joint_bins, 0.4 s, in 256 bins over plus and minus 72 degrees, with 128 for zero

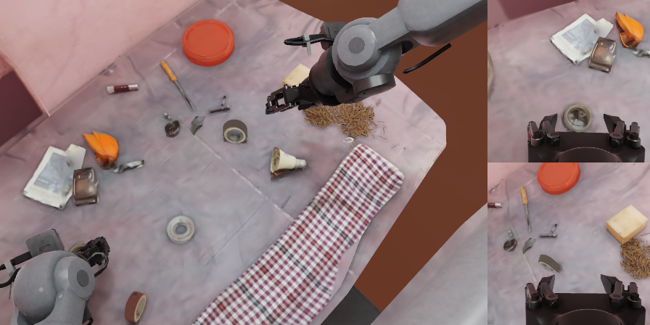R joints 40 30 -110 114 150 12 37, 454 -258 129, 42 6 -91, -42 -88 -25, 73. L joints 26 -42 33 -90 -79 40 -30, 526 211 53, 49 -13 -86, -26 -97 0, 73. Camera 116 171 968, 33 -31 -89, -69 -73 0

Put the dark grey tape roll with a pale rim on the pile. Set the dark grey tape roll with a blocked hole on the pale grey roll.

111 151 145 115 136 149 150 207 120 130 140 129 122 122 127 205
